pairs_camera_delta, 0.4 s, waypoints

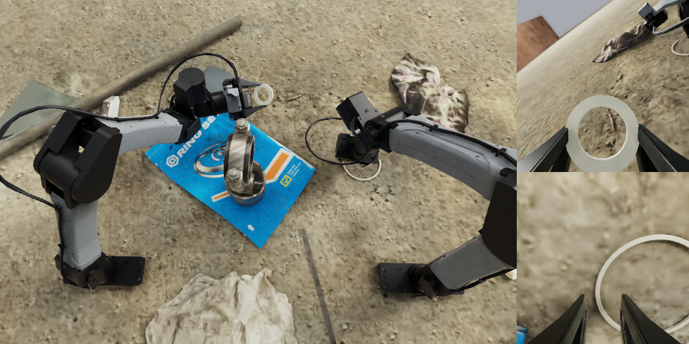R 256 -47 729, 6 15 99, 98 16 -8, 30. L 4 -205 684, 95 -24 22, 18 96 23, 55. Camera 717, -2 -30 -95

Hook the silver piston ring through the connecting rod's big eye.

R: position x=-3 y=+7 z=+11 rotation rx=+0.0 ry=-0.3 rz=-0.9 grip=-1 | L: position x=+0 y=+0 z=-1 rotation rx=-0.2 ry=+0.4 rz=+0.1 grip=-40
